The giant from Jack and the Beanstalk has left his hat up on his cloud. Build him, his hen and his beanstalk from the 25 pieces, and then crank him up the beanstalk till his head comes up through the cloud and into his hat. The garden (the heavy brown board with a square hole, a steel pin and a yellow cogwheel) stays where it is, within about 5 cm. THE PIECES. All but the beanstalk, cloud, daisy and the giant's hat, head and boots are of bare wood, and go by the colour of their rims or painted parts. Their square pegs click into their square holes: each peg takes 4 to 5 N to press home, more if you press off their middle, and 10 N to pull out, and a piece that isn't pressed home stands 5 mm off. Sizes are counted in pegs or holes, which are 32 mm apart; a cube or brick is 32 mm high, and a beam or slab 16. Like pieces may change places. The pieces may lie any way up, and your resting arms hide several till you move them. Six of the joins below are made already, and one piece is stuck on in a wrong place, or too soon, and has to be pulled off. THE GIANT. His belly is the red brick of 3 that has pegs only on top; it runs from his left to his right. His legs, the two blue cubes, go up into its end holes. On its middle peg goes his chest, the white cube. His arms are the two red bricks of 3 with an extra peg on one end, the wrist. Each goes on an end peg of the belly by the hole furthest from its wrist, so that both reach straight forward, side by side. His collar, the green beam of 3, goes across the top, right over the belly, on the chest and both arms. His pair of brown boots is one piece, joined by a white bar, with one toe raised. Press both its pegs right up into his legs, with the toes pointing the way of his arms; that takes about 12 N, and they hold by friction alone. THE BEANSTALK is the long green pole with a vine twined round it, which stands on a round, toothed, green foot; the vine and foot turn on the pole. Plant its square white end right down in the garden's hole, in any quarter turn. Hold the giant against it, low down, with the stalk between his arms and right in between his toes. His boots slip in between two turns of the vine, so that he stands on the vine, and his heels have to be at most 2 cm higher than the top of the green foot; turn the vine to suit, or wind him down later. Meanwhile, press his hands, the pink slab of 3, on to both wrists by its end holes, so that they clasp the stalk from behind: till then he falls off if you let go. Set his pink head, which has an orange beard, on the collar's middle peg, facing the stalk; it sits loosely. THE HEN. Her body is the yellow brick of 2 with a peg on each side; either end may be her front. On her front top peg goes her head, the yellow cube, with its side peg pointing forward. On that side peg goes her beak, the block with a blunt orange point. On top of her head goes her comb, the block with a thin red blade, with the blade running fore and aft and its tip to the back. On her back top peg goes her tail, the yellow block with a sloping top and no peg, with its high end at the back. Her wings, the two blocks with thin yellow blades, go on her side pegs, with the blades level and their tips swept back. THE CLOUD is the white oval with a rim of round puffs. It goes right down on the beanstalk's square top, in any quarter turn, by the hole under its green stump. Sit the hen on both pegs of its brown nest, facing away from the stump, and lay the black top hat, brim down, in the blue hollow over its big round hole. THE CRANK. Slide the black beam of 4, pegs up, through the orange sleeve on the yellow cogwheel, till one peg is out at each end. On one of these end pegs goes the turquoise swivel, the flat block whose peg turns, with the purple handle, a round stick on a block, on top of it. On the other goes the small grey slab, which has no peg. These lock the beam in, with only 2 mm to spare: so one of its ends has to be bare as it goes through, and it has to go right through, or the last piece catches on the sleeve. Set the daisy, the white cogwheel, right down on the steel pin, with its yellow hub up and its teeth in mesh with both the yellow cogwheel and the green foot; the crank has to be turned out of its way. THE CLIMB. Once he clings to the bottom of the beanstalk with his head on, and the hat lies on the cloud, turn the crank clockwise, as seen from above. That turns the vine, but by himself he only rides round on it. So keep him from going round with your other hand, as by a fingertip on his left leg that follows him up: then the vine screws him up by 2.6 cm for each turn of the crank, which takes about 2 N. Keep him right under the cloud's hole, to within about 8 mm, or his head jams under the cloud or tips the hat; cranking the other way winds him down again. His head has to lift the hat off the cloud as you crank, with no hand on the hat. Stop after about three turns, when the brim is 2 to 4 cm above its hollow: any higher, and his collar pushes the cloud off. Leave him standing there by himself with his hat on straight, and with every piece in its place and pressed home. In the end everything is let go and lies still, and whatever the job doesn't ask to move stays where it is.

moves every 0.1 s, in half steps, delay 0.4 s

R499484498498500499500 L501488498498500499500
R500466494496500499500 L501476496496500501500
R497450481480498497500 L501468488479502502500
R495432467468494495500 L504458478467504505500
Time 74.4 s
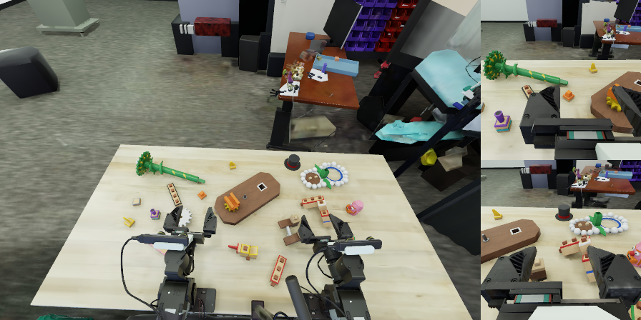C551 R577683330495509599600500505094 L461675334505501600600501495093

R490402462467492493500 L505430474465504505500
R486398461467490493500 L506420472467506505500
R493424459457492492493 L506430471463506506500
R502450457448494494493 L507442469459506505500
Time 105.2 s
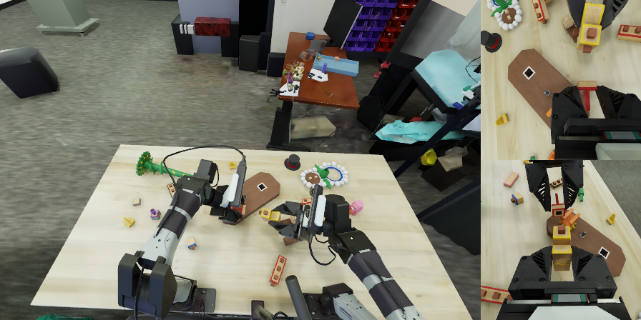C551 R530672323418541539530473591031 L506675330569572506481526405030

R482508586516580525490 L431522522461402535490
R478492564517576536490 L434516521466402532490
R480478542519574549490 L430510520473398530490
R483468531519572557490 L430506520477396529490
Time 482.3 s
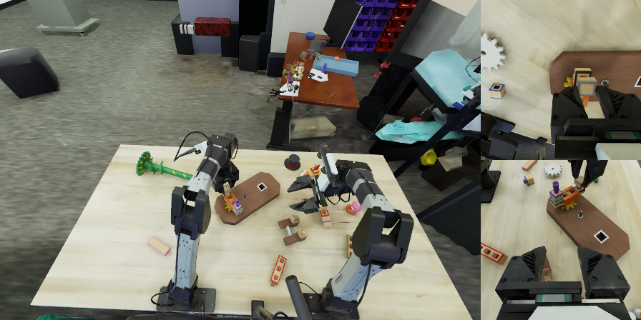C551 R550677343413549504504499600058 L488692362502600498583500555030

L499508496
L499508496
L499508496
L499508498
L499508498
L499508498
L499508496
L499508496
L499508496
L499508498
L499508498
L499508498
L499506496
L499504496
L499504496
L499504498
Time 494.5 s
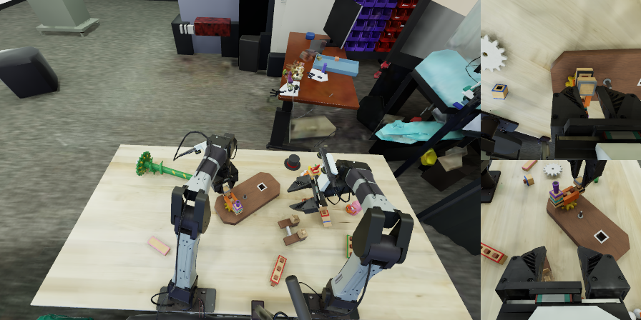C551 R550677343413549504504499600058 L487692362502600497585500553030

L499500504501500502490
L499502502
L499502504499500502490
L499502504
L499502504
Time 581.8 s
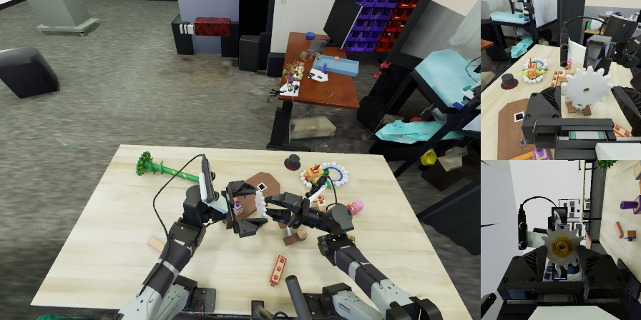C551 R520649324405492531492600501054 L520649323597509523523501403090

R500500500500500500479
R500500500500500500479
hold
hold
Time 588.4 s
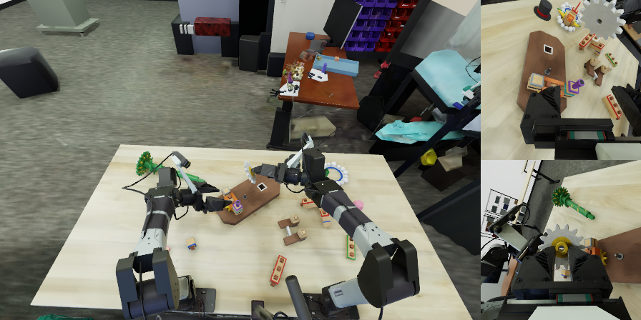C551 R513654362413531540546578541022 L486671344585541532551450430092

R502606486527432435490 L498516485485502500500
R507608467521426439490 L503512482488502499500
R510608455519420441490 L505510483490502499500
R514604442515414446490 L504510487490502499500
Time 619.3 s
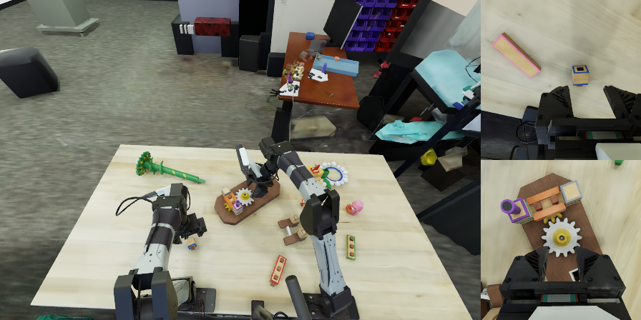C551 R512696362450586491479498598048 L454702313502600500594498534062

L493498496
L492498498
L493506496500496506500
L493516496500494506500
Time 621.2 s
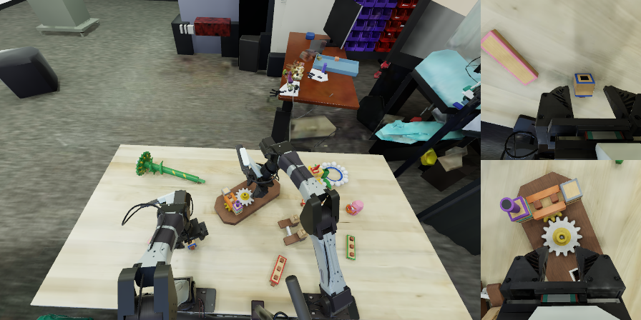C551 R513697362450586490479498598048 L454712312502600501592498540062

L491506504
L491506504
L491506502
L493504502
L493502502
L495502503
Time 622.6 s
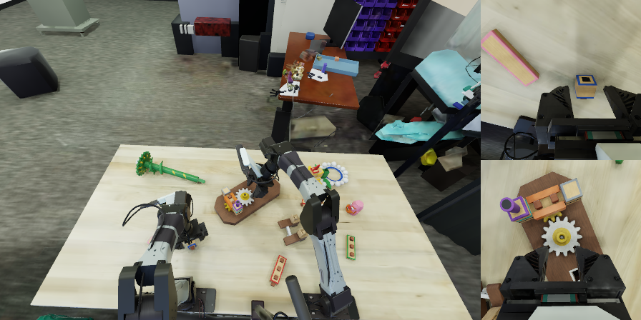C551 R513697362450586490479498598048 L454713312500600500591499541062

hold
hold
hold
hold
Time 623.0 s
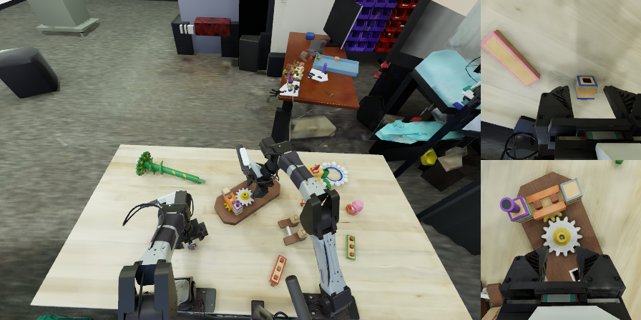C551 R513697362450586490479498598048 L453713312499600501591500541062

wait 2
L500500500500500500460
L500500500500500500460
L500500500500500500460
L500500500500500500470
L500500500500500500470
L500500500500500500470
hold
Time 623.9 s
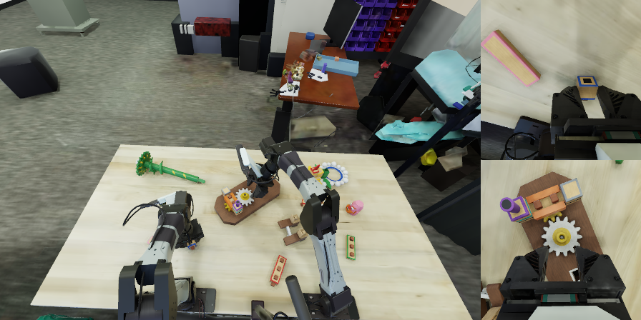C551 R513697362450586490479498598048 L453714312499600500591501541031

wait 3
R511492511504506499500 L500490500
R522482525507512498500 L500480500
R559462562517532490500 L505456491496496499490
R595442597528552483500 L510430486495492496490
R618416612536562483500 L522406519505486495490
R624390612541566487500 L533398547517480492490
R624366599544566492500 L552398566522476488490
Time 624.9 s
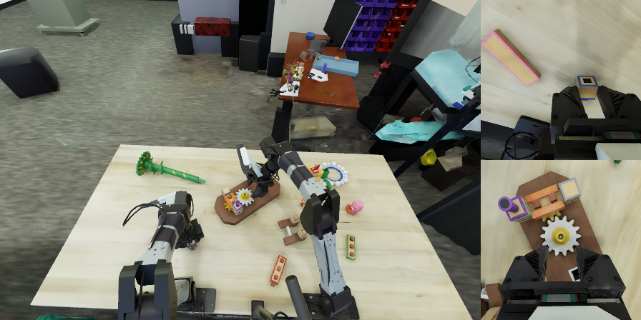C551 R514697363451587492481498598048 L453713312499600499591501541031

R620354590545566496500 L566400575525474484490
R619352581544564498500 L581402575524472480490
R623354574544566498500 L590404573522470475490
R628356563544566500500 L597404569523470471490
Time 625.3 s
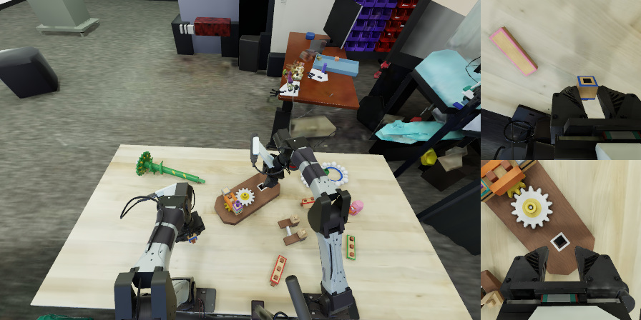C551 R531691377459590513508489599048 L456701317500600505589498546031

R630354555543566502500 L601400568524470467490
R633346545545566502500 L611400562523470461490
R634340540549564503500 L618400562523470456490
R634336527549564503500 L625406552519472453490
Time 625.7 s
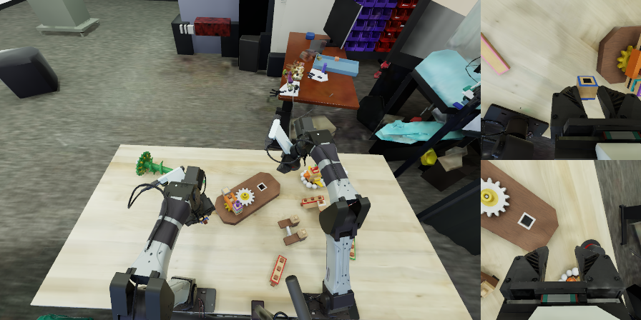C551 R549675389470587539536472589048 L468686330506598520583484553031

R633330516551564504500 L633410545518474451490
R630324509554564507500 L636410534515478448490
R629320501557562510500 L638408528511480445490
R611310498564556516500 L628410519508484448490
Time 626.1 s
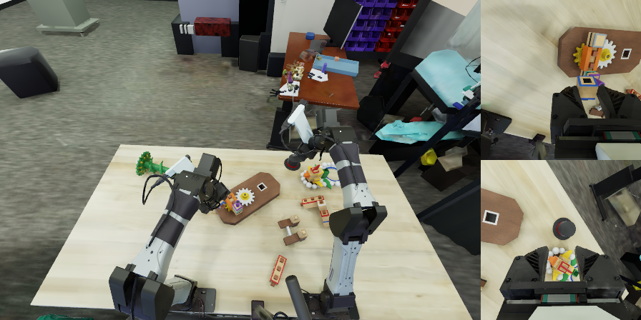C551 R568660395485580558561461569048 L485672338518593532573466559031

R594298499571552522500 L621414511507488452490
R535312500570538532500 L594428506506492462490
R487334496567526542500 L571442505504494470490
R433376487560514552500 L543456510504496478490
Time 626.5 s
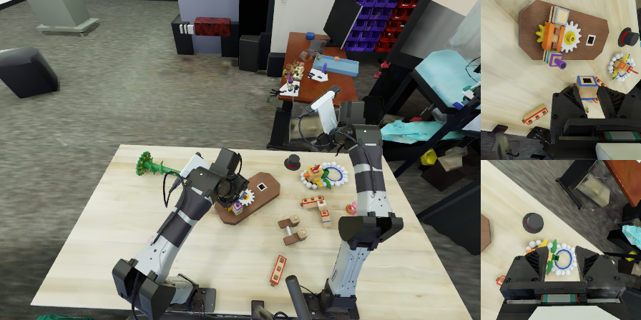C551 R587643396502568573578453541048 L505662341533586539559449563031

R391400480554502559500 L527464514504496485490
R367414469553494565506 L521470514506500487490
R366410460553490569506 L519470514507502490490
R376416447550490572505 L520470512507502490490
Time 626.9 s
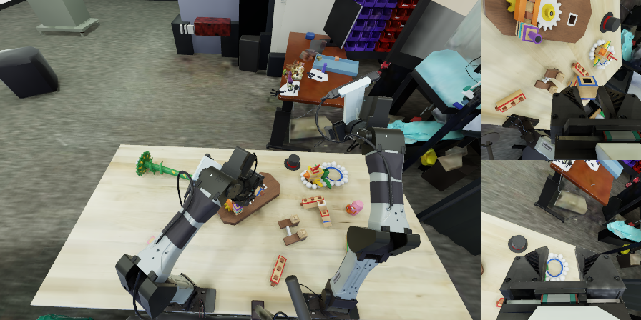C551 R593624394509550586590459514048 L518655339543581540549441565031

R383418436549490576500 L520470512507502490490
R388428425545486577500 L519470514509502490490
R391436415542484578500 L517470513509504490490
R400448405538482579505 L517470513509504490490
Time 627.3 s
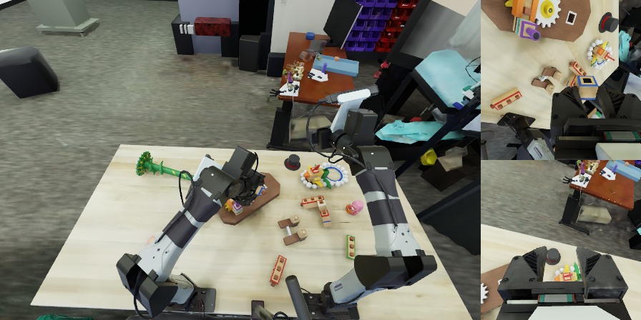C551 R573624387493541591598484514054 L518654340544580540546441566031

R406456399534480580505 L517470513509504490490
R416466391529476581500 L517470513509504490490
R424472385527474582500 L517470513509504490490
R434486380521474581500 L517470513509504490490
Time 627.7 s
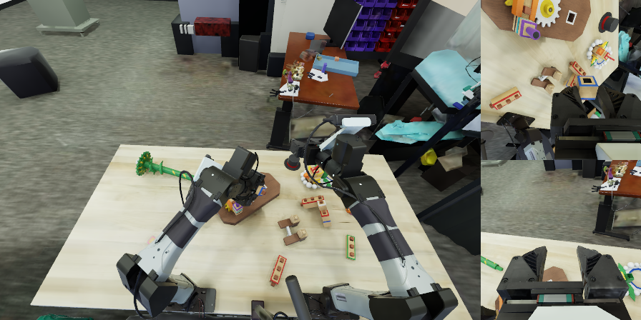C551 R554627374475527593596516521056 L519654339544580540546441567031

R439496375517472580500 L515472513508504492490
R452512381509474571500 L514474510508502492490
R465528388505476564500 L510480509505502495490
R478520415502482551500 L507488506
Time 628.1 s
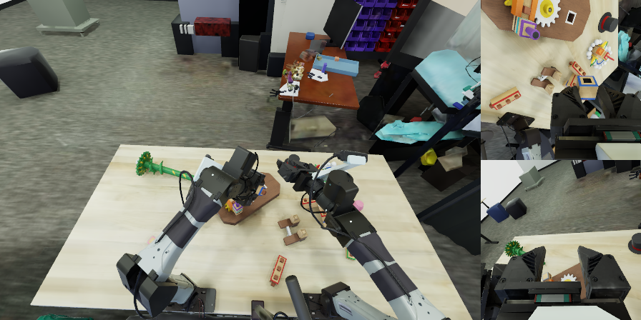C551 R540636356457514589582547532059 L519654340544580541546441566031

R488510439504488538500 L505490504
R497478468508494529500 L506492502
R502460484514498523500 L505494504
R504452493516502517500 L503494503
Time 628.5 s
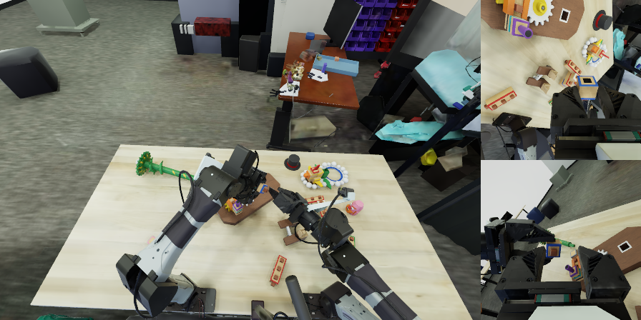C551 R531651337442505581561569539059 L520652341547578542545438565031

R506454493517502513500 L503494503
R506462493515502513500 L506494502
R507462496516504511500 L503494503
R507462496516504511500 L503494503
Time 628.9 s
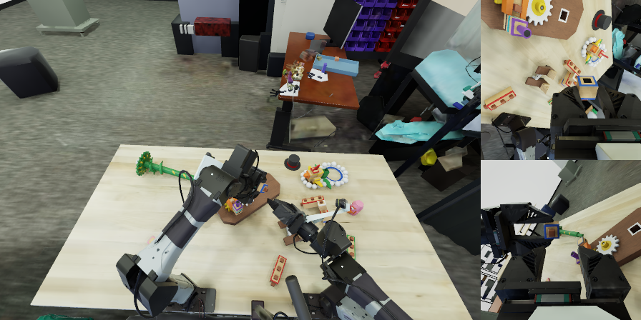C551 R529655332438503579553576538059 L520652341547578542544438565031

R507464496514504510500 L503494503
R507466496514504510500 L503494503
R507466496514504510500 L503494503
R507466496514504510500 L503494503
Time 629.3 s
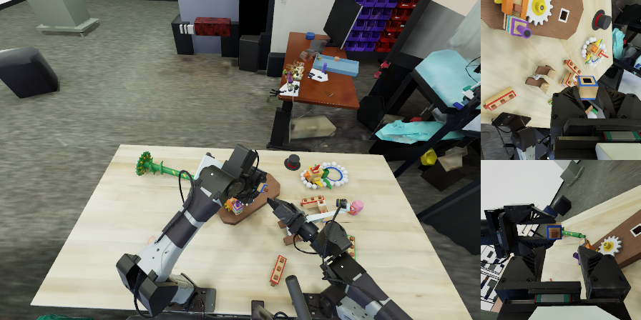C551 R529654332438502578552576539059 L520652341547578542544438565031

R509466496514504510500 L503494503
R509466496514504510500 L504494501
R509466496514504510500 L504496501
R509470498512504510500
R509472498510504507500
R509474498510504507500
R509474498510504507500
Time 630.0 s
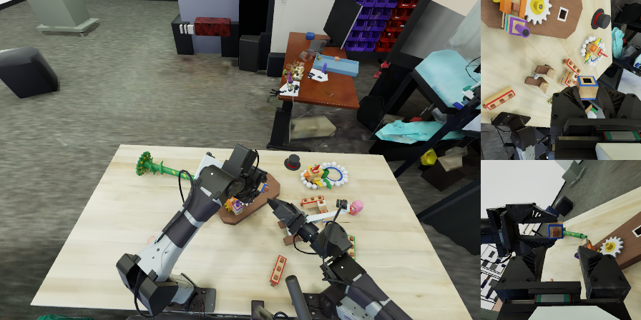C551 R528653331438500578551576540059 L521651341547577542544437564031

R509474498510504507500
R508474500510504507500
R508476500510504507500
R506476500509502507500
R506482500507502506500
R506484500507502504500
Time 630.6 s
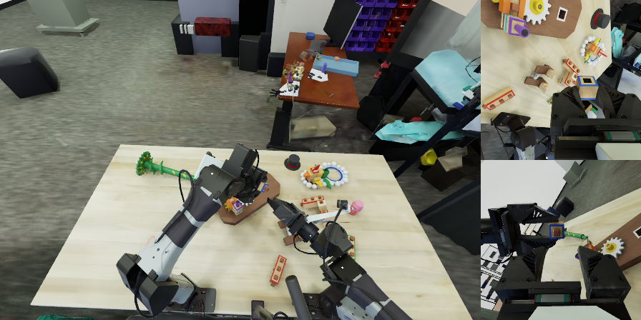C551 R529653331438499578550576541059 L521651341548577543544437564031

R504482499507502504500
R498482508507502504500
R491482516507502506500
R484474529510502507500
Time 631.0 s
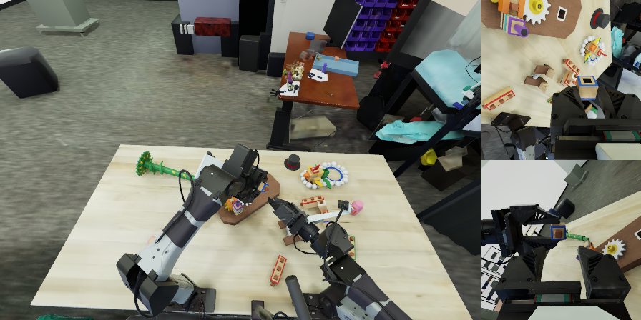C551 R529652331438498578550576541059 L521651341548577543544437564031

R478462533512502510500
R481450532516504511500
R484440527518504511500
R488428521520504512500
R490436520516504511500
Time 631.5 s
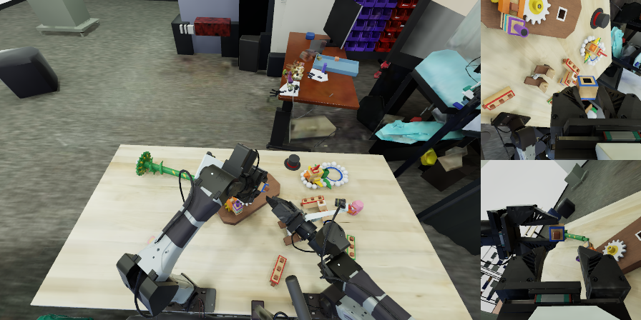C551 R527654334438499578550577541059 L521651341548577543544437564031

R491448518514502508500
R496452515512502508500
R494458515510502507500
R491462516509502507500
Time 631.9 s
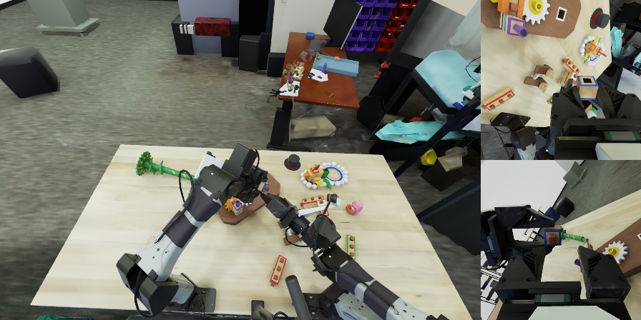C551 R523655338438499578550577541059 L521650341548577543544437564031

R489464516509502507500 L501502496
R490464512509500507500 L504502495
R493464509509500505500 L507502491497504497490
R496464505509500505500 L509502490495504495490
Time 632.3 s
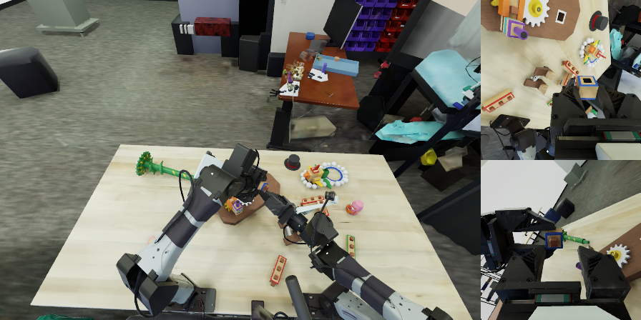C551 R522654340438498579550577541059 L520651342546577544544437563031

R496464505509500505500 L510502488495504495490
R496464505509500505500 L510502488495504495490
R496464505509502505500 L510502488495504495490
R496464505509502505500 L510502488495504495490
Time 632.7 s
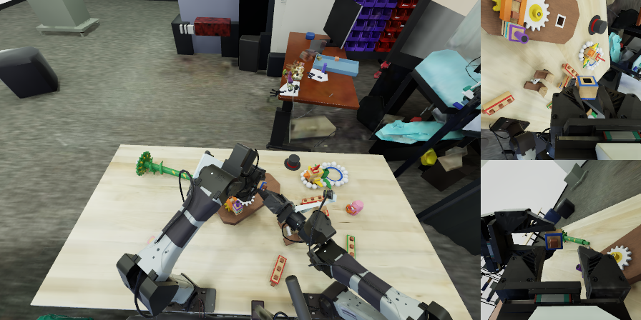C551 R521654341438498579550577541059 L519651343545577546544437563031

R496464505509500505500 L510502488495504495490
R497464503509500505500 L510502488495504495490
R497464503509500505500 L510502488495504495490
R496464505509500505500 L509502490495504496490
R496464505509500505500 L509502490497504497490
R496466505509500505500 L509502490497504497490
R496466505509500505500 L509502490497504497490
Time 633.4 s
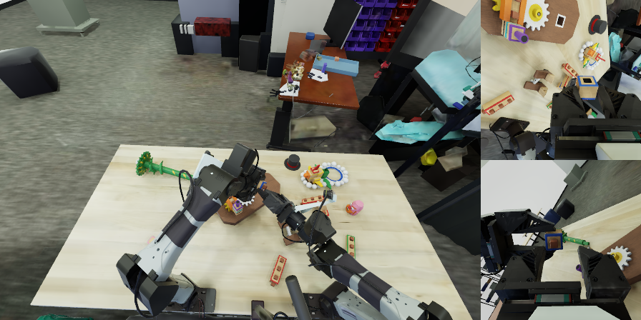C551 R521654341438498579550577541059 L519651343545577546544437563031

R496464505509500505500 L509502490497504497490
R504482495503500503500 L507500491
R510500486500500500500 L504500495498502499490
R519510468497498497500 L507500491
R525520457495496496500 L504500493
R520522460493494496500 L496502499
R515514469497494497500 L485502508503492505490
